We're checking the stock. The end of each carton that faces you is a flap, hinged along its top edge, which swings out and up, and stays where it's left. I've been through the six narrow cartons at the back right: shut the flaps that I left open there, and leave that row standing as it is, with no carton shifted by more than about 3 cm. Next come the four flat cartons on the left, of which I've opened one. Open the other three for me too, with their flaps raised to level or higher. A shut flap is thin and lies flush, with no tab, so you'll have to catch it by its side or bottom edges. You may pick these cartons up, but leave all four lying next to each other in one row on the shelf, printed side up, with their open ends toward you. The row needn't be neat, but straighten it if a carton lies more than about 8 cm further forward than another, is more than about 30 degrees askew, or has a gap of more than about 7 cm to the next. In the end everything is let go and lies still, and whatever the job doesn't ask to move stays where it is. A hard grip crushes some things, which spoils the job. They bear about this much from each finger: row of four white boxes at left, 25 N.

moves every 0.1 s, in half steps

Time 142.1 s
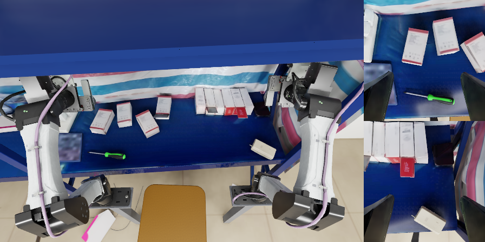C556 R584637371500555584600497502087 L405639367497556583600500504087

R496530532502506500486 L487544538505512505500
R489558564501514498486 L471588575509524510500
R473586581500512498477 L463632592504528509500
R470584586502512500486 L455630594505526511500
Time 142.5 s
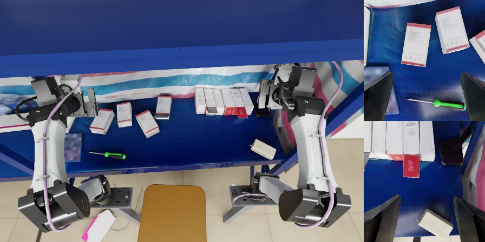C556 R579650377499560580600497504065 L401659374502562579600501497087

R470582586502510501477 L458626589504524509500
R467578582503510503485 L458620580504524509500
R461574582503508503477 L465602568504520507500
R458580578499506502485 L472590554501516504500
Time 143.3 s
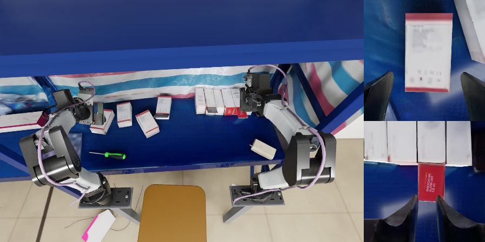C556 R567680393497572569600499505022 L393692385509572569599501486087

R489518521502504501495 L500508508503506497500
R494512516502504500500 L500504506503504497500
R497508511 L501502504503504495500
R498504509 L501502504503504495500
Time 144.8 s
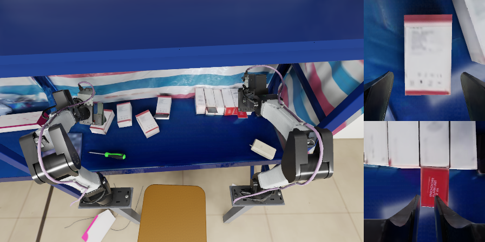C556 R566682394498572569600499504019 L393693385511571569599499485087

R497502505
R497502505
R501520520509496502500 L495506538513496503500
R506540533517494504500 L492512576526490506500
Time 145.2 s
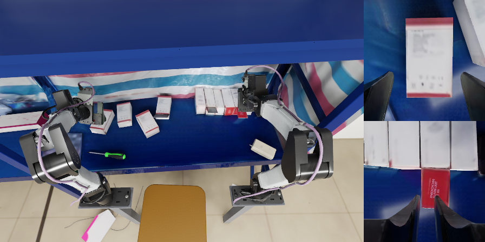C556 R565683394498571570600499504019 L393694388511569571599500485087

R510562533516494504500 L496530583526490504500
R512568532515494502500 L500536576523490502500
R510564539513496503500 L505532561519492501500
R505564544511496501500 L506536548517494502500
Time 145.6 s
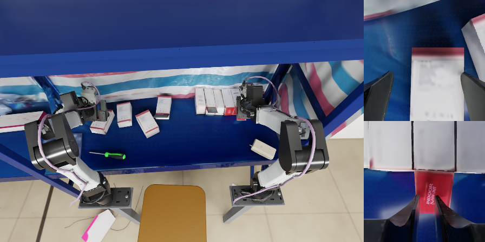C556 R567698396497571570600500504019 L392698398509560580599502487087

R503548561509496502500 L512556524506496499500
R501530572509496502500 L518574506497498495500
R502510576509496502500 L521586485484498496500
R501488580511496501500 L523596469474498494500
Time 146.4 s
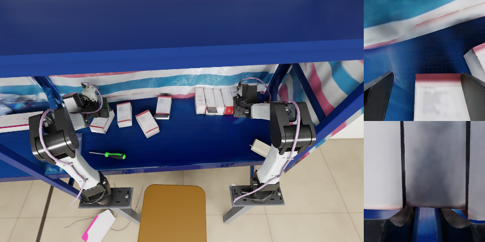C556 R567707405497573568600500505019 L392698406511547588599504486087

R504482474498502499500 L515596443460498496493
R503466446491502498500 L515596443460498496493
R505440439492502500500 L515596443460498496486
R507418445496504499500 L511596444460496497486
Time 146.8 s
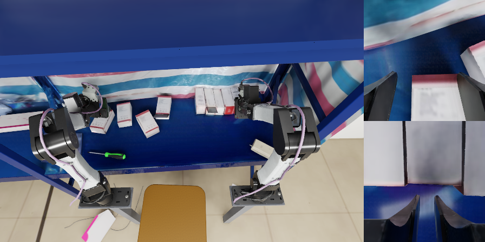C556 R567703400497574568600500505019 L394698406514546587599502483074

R506410449496504499500 L509596444461494499486
R508410449491504498500 L504596443461492499486
R501402461494508500500 L460576463475466500486
R494392477502510500500 L417560481489438499486
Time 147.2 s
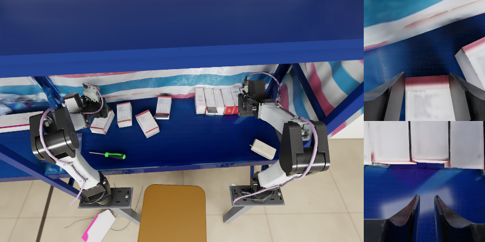C556 R568690394498574567600499503019 L395698407515545588599500483054

R465422490501512498500 L421548491501444498486
R441456496500514498500 L435538497512456499486
R417478498500512498500 L460520497520474499486
R409486500500514498500 L478506501529484499486
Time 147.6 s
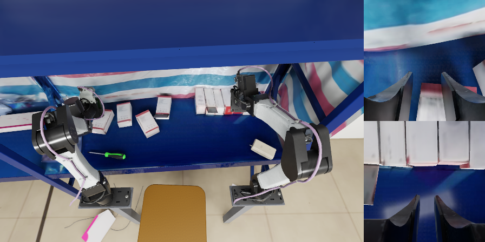C556 R556683394499572569600499503019 L389699409503533594600501496034

R408490502500514498500 L481492505534488498486
R406488503500514498500 L483480508540490496486
R406486503500510498500 L485478506540490496486
R403486501500506498500 L491474504540492496488
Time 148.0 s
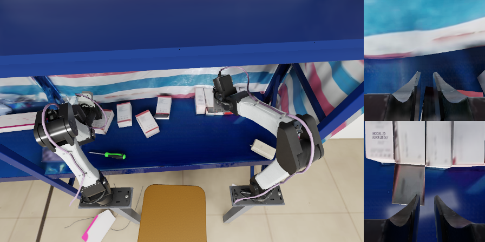C556 R537682394498572569600499504019 L388698410501516599600501499013

R432514515507504504500 L491496506523492494490
R459542527515502509500 L488516511506490490493
R489566532515502509500 L489552499469488491500
R498576532512502505500 L492586485434486490500
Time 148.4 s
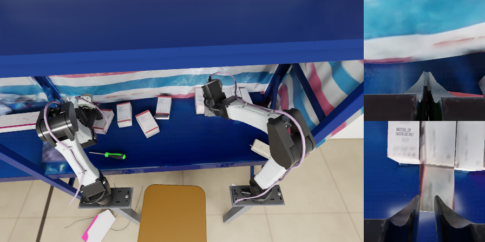C556 R529691394495571570600500506019 L388698411500512599600500500000

R497576538507500504500 L497596478413488491500
R498574542505496505500 L498606467401486492500
R498556558503496505500 L504594474408490496500
R495536569503496503500 L506574482419492499500
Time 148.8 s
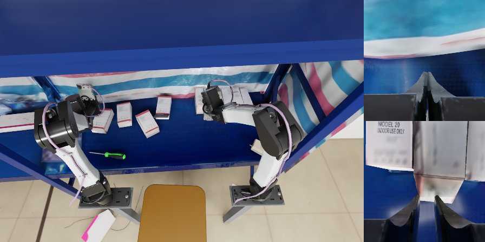C556 R530704398496572569600500505019 L386701415498538592600500502000

R493516572505496503500 L507568471438492499540
R492498574507496502500 L509560463452492497540
R494486557507496504500 L513554460464494497540
R494484541507498504500 L516548463470496497540
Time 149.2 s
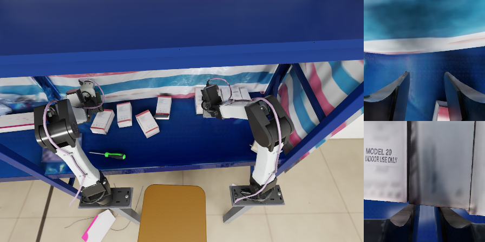C556 R530707404496573569600500506019 L384703415495549587600502505053

R502492516504500501500 L522526449483502496540
R507500502501504498500 L527502436495508495525
R513480478499506496500 L524490414506510499507
R521462452494506493500 L517478411517510502500
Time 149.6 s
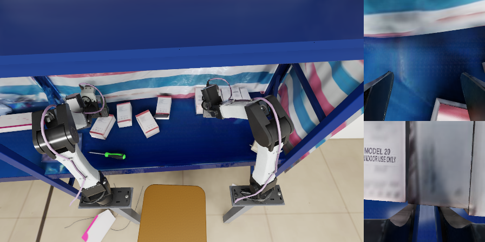C556 R530707404497573568600500505019 L388703406499548587600500501087

R528446439494506493500 L505494402511504503500
R526428438499502494500 L505514394503502503500
R536422444501498496517 L508538393485500499500
R552428442499496494517 L511564388470498495500
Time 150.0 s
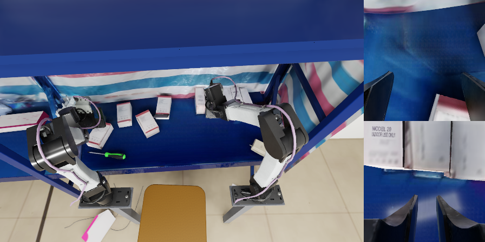C556 R533697396497572569600499505029 L387701392498542591600501501087

R562426441499496494529 L508566424470498495500
R564424441499494496518 L504562452474496494500
R568420442499494496529 L507562463474496494500
R566420440499494496518 L507562463474496494500
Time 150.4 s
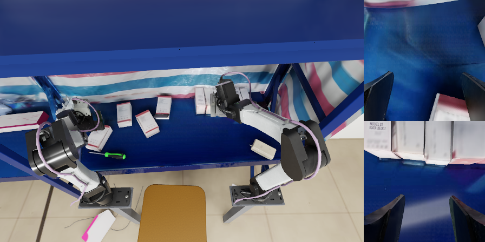C556 R541683390496569573600499506064 L387701390498542591600502501087

R560410450504494499529 L507564461473496492500
R556402459508496500518 L509566461471496493500
R538442480506500500511 L509566461471496493500
R516478500506504499500 L509566461471496493500
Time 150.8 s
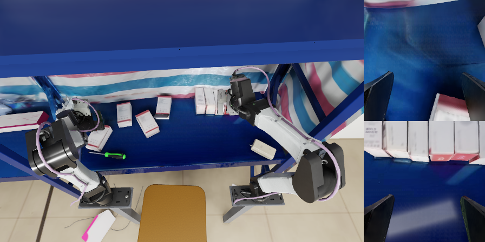C556 R549672386497565576600500504087 L387701390498542591600502501087

R503498505 L507564461473496492500
R501500504 L507564461473496492500
R503500505 L509564461473496492500
R505498505 L509564461471496493500
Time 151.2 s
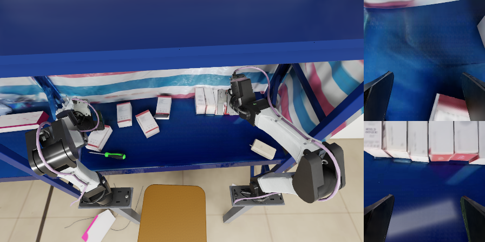C556 R549672386497565576600499504087 L387701390499542591600502500087

R505498505 L509564461471496493500
R505498505 L509564461471496493500
R503498505 L507564461474496494500
R503498505 L507562461474496494500
R503498505 L507562461474496494500
R503498505 L509566461471496493500
R503498505 L509566461471496493500
R503498503 L509566461471496493500
R503498505 L507564461471496493500
R500500500500500500500 L500500500500500500500
L500500500
L501506498
L501506498
L504540476483496496500
L507572455467494492500
L507572455467494492500
L508568457469494493500
L508566459469494493500
L508566459469494493500
L508566459469494493500
L508568457469494493500
L508566457469494493500
L508566459469494493500
L508566459469494493500
L508566457469494493500
L508566457469494493500
L508566459469494493500
L508566459469494493500
L500500500500500500500
hold
L500504498
L499506496
L499506496
L500506498
L500506498
L500506498
L499506496
L503478489491498496500
L508450482484498492500
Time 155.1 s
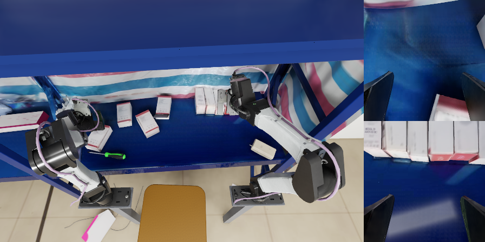C556 R549672386497565576600499504087 L387701389500544590600501500087

L505416486488498495500
L498386500502498501500
L494416510507498504500
L494458508507498502500
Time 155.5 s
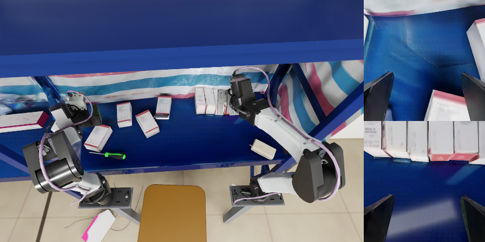C556 R549672386497565576600499504087 L388690388500545589600500500087

L494486508505498503500
L493486512507498504500
L493484512507498504500
L493478512509498504500
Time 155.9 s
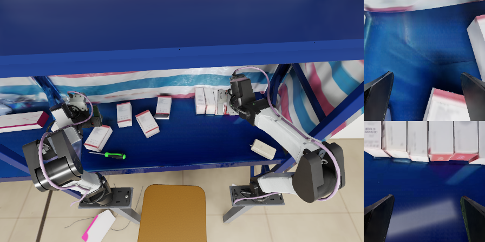C556 R549672386497565576600499504087 L388692388501547588600500500087

L491474513511498503500
L491474513512498505500
L493474512512498505500
L493474512511498503500
L493474512511498503500
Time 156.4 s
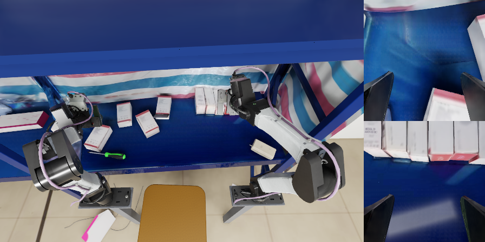C556 R549672386497565576600499504087 L388692388500547588600500500087

L493472512511498503500
L493472512511498503500
L493472512511498503500
L493472512511498503500
L493472512511498503500
L495474512509498504500
L496478509507498502500
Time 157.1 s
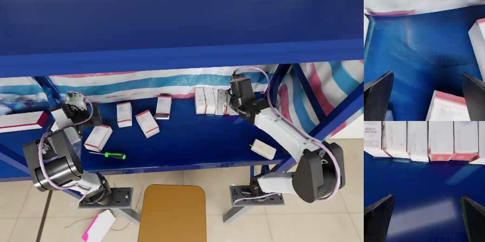C556 R549672386497565576600499504087 L387691389500545589600501500087

L498482507507498502500
L498484507
L497484505
L499488504
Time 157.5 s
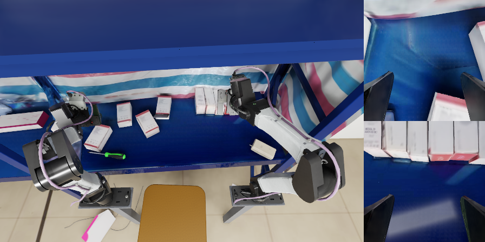C556 R549672386497565576600499504087 L387690389499544590600502500087

L500490502
L499490502
L500490502
L500490502
L500490502
L500490502
L500490502
L500490502
L500492502
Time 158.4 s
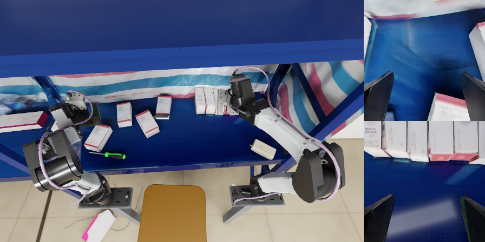C556 R549672386497565576600499504087 L387690389499543590600501500087

L500492502
L498492500
L500494500
L500494500
L502496501
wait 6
L500500498498500500500
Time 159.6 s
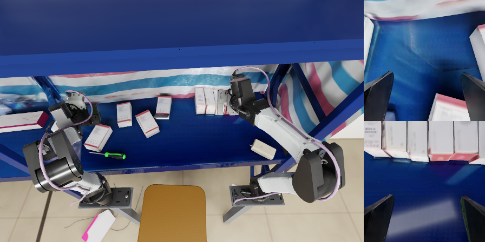C556 R549672386497565576600499504087 L386689390498542591600502501087

L498504492492500500500
L496510483481500499500
L495516470470500497500
L496516460462500497500
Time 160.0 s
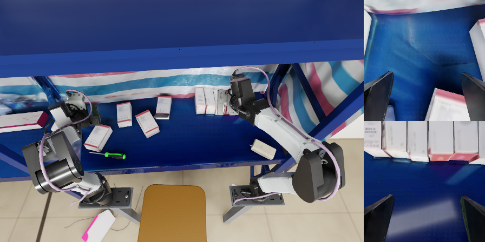C556 R549672386497565576600499504087 L387690388498548588600501502087

L496514450458500498500
L499518438456502497500
L502520434456502497500
L505520435458504496500
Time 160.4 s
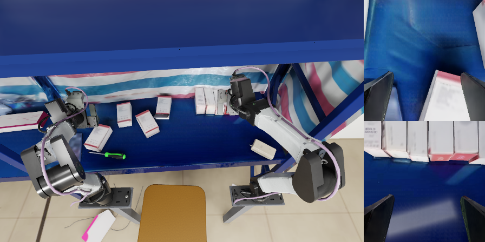C556 R549672386497565576600499504087 L386690382498561579600500502087

L507516447466504496500
L505510462477504498500
L502506473483502498500
L500502484489502499500
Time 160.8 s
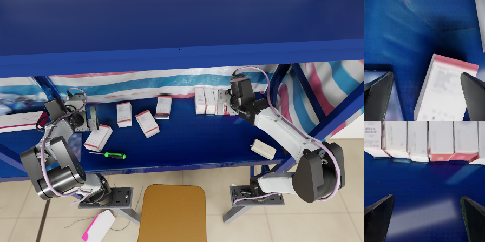C556 R549672386497565576600499504087 L387692377500569573600499501087

L497498488492502500500
L496496491494502501500
L496496493494502501500
L496494493
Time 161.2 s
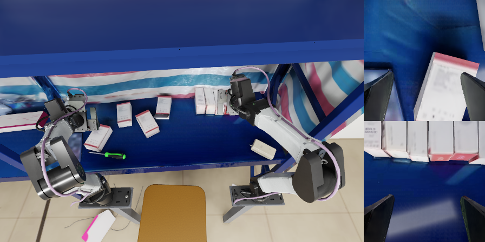C556 R549672386497565576600499504087 L387692376500569572600499501087

L496494493
L497494495
L497494495
L497494495
L497494495
L497494495
L497496495
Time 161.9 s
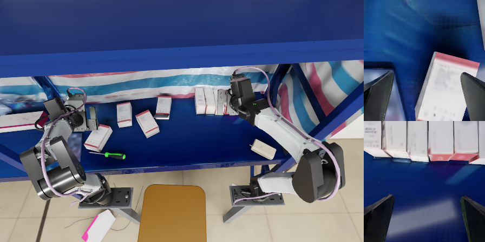C556 R549672386497565576600499504087 L387691376500570572600500501087

L500500494
L503504495
L503502497
hold
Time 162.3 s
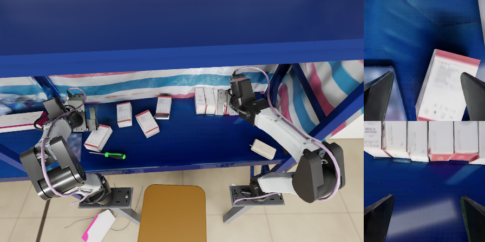C556 R549672386497565576600499504087 L387692375500571570600500500087

hold
hold
hold
L541510459500528492500
L582520416498556482500
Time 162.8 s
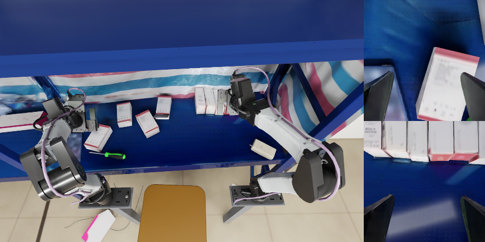C556 R549672386497565576600499504087 L388691373503571571600500496087

L584520407498556484500
L576526415496548484500
L555526441497534486500
L541524457497524488500
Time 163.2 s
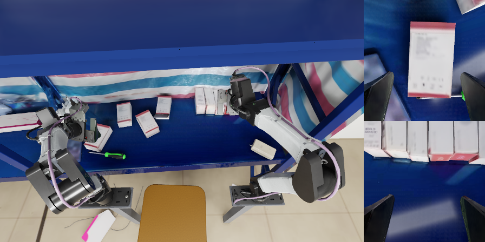C556 R549672386497565576600499504087 L393691363517570569598499478087

L532522470498516490500
L529520476498510490500
L516512488499504494500
L505504495498500499500
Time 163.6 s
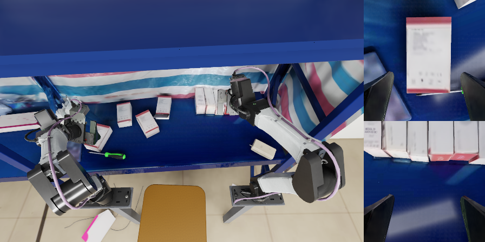C556 R549672386497565576600499504087 L393691362518570569597500475087

L505506495
L505508495
L505506495
L505506495
L505506497
L505506497
L505506495
L505506495
L505506497
L505506497
L505506497
L505506495
L505506497
L502530534510498498500
L498554575522494499500
L506574583524494496500
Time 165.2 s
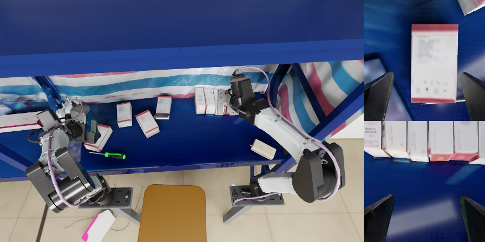C556 R549672386497565576600499504087 L393695366517567572597501476087

L516578574519496493500
L517556560519498495500
L516546548519502495500
L522548530515502492500
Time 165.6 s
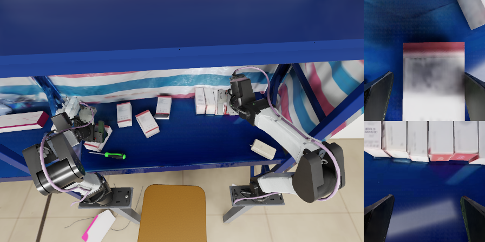C556 R549672386497565576600499504087 L395705373519563575597500476087

L529552516510504489500
L532546506505506488500
L534542498501506487500
L531528499501506489500
